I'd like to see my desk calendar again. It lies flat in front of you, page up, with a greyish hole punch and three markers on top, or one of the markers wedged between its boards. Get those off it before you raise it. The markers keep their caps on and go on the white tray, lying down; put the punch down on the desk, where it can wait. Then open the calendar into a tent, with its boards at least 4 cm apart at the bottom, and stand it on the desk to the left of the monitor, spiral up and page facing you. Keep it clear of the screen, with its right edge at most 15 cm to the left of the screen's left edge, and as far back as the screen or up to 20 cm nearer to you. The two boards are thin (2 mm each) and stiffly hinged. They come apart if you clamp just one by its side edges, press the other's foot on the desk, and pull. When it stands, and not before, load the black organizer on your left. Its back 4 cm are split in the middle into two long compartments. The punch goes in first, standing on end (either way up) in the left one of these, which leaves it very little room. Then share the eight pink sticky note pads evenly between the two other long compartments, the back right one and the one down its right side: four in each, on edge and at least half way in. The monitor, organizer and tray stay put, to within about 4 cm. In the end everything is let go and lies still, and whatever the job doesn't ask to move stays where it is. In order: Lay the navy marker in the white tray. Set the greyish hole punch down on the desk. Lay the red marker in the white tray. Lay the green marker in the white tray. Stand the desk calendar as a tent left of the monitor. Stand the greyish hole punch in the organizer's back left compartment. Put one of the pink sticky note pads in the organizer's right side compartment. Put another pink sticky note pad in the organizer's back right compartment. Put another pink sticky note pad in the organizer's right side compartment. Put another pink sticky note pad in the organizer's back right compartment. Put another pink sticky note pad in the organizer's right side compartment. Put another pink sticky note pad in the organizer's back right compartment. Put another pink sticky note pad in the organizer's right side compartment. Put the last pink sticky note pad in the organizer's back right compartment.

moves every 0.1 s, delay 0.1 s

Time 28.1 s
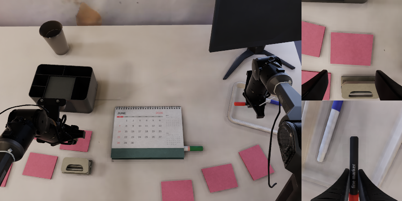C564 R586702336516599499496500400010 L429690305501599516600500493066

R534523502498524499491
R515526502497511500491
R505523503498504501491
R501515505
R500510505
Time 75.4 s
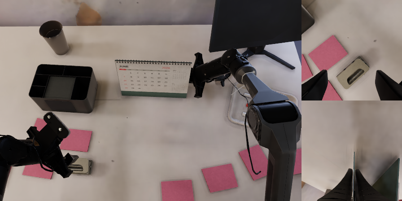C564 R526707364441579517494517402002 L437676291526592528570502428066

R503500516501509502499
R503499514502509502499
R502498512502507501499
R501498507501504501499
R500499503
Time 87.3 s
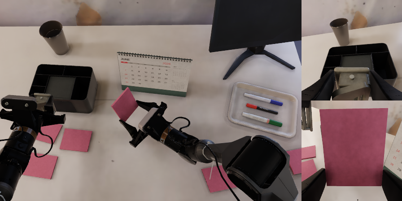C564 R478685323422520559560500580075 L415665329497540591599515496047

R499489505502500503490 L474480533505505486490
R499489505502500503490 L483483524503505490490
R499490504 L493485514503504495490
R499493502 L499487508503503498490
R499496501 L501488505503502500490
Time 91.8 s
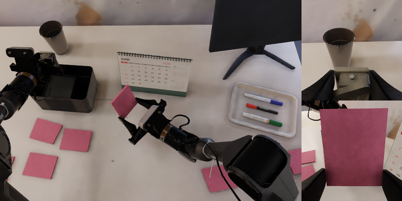C564 R478682325421516559560500580075 L407676374508540591600499492047

L502502499
L501502499
hold
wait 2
L500503499501500500490
L500505498502500500490
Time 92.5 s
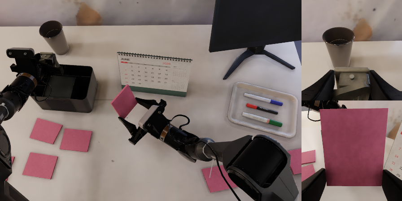C564 R478682325421516559560500580075 L407677373508540591600499491047

L500508497504500500490
L499511496506500500490
L499514496505500500490
L498515497504500500490
L497514498503499500490
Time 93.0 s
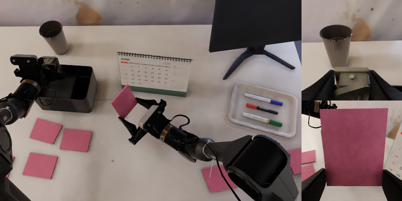C564 R478682325421516559560500580075 L408681372510535593600499490047

L497514498
L497512498
L498510499502500500490
L498506499
L499502499
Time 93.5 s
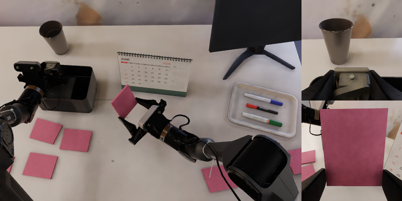C564 R478682325421516559560500580075 L408687371509533594600499491047

L498499500
L498499500
L498499500
L498499500
L498499500
hold
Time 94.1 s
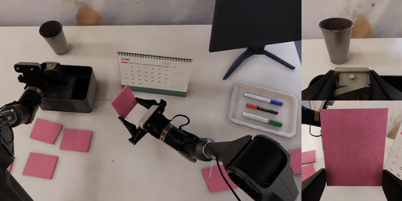C564 R478682325421516559560500580075 L408687371509532594600499491047

hold
hold
hold
L500500500500500500540
L500500500500500500540
L500500500500500500531
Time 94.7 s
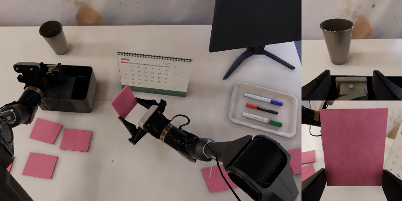C564 R478682325421516559560500580075 L408687371509531594600499491068

L500502499499500500511
L500502499
hold
L500502499
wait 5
L499496496
L499490493
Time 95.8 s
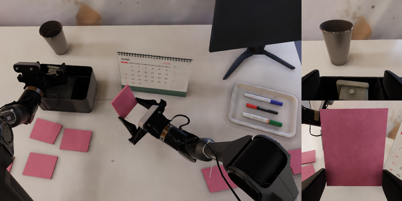C564 R478682325421516559560500580075 L408687371509531595600499491089

L500476485499499501500
L502464480
L515462473496497507500
L526465469492495513500
L539475467486497514500
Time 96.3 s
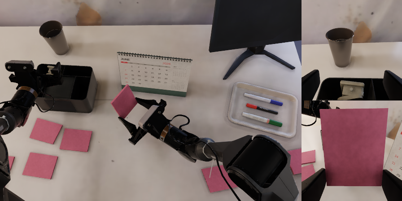C564 R478682325421516559560500580075 L409675364505534594600504493089

L545482467483499513500
L550485465480502508500
L554486463477505505500
L557482463475509500500
L559479462474514497500
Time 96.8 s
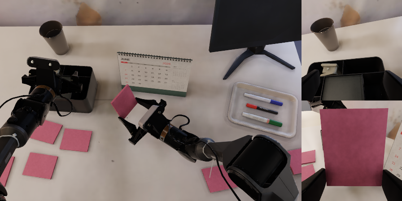C564 R478682325421516559560500580075 L426668351499554584598517490089

L563479460472522491500
L565479458470527486500
L567481458472533482500
L567483458474535479500
L560494463480526485500
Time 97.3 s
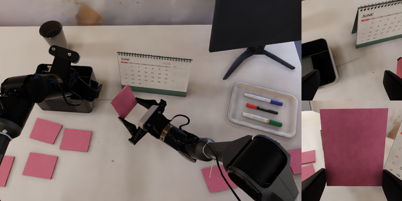C564 R478682325421516559560500580075 L450658336527580554591497459089

L553502467485516491500
L537510478492507496500
L524515486495502498500
L512512493
L507506499
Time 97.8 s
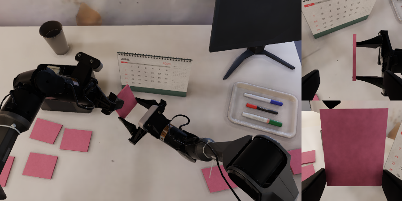C564 R478682325421516559560500580075 L468659323547584528578476442089

L505501501
L504500501
L504500501
L503500501
L503500501
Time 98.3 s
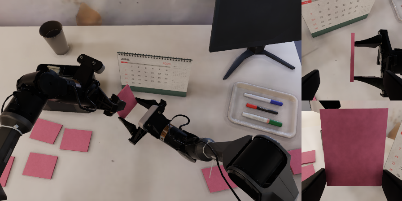C564 R478682325421516559560500580075 L469660322547584528578475442089

L502501501
hold
hold
hold
L508508508500500500460
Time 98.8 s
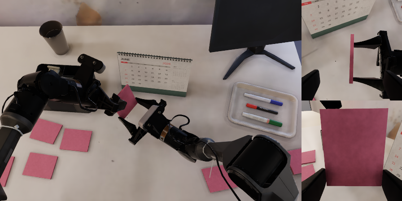C564 R478682325421516559560500580075 L470660323547583529578475443089

L516516516500500500460
L516515516500500500460
L511509513501500500460
L506501508502500500460
L503497505502500500476
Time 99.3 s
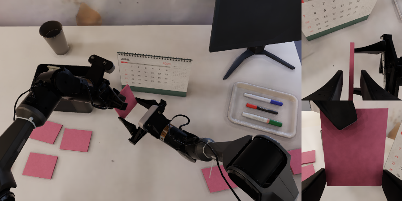C564 R478682325421516559560500580075 L474666326547584527578475443015

L501496504501500500495
L501496504
L501496503
L501496503
L500496502
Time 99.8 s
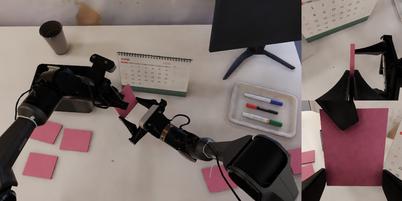C564 R478682325421516560560500580075 L475666327547584527578475442005

L500497502
L500497502
L500498502
L499498501
L499498501
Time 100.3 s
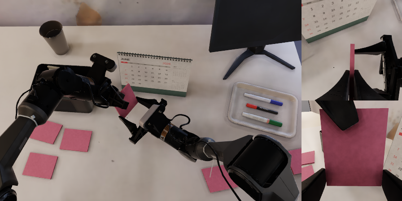C564 R478682325421516560561501580075 L475666327547584527577475442005

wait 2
R500501500500500499516
R500501500500500499516
R500501500500500499510
L500501498
L500502498
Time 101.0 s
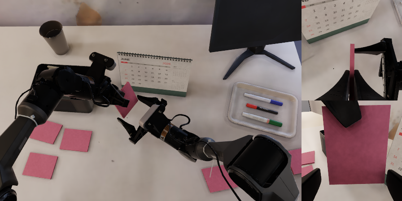C564 R478682325421516560561501580090 L475665328547584528579474444005

L500502498
L500502498
L500501498
R504498497 L496499501
R509496494 L492496504
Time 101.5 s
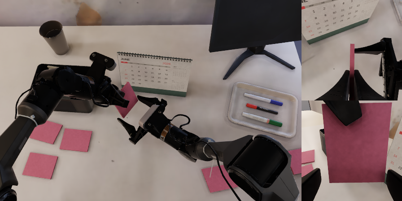C564 R478682325421517560560500580090 L475665328547583528578475443005

R521495486500501499500 L481491510500498500496
R531495479500501498500 L473487515501496500496
R545499476500503490500 L458488518503488502496
R555503477500505483500 L448489519505480503496
R565511477499507475500 L439489520507473504496
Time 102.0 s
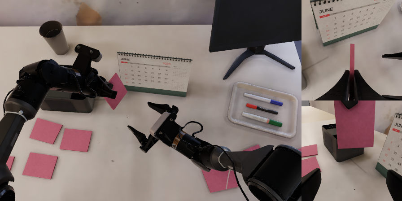C564 R486680318423520560561498579090 L467661333546583533581477447005

R572518476498508470500 L433488522509469504496
R577522476496509469500 L436493521509471504496
R579523476495510470500 L442497520508474504496
R579523476493510472500 L452507516506481503496
R579523475492510474500 L460515514505486502496
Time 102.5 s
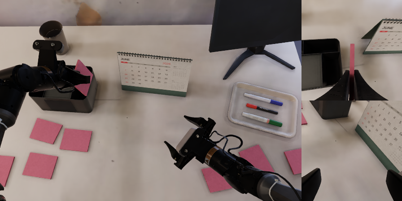C564 R518684306444550566562473573090 L441658342523579557597486481005

R580523473489512476500 L471516510503491502496
R582524470487514478500 L479515508502494502496
R586525467482519479500 L489510505501497501496
R589526465478524480500 L494507503
R587526464467528485500 L497505502
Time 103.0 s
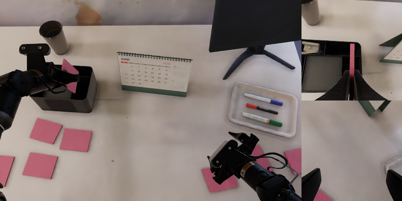C564 R552691295477573564567464565090 L431662345515577562599488491005

R583523464459533491500 L497505502
R564516469459531502500 L497505502
R551513473461530509500 L498504501
R533510481471522511500 L499503501
R521507487480515510500
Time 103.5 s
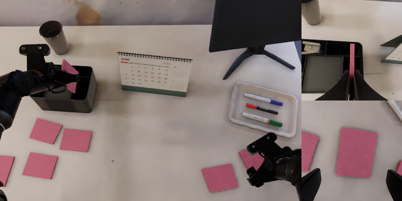C564 R581697283503596526587484546090 L431663346515577562599488491005

R510505492489508507500
R503503495494504504500
R499502497497502503500
R498502498498502503500
R499501499498502502500
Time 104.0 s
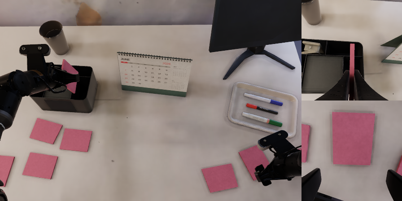C564 R587699280498599510593498537090 L431663346515577562599488491005

R499501499498502502500
hold
hold
hold
hold
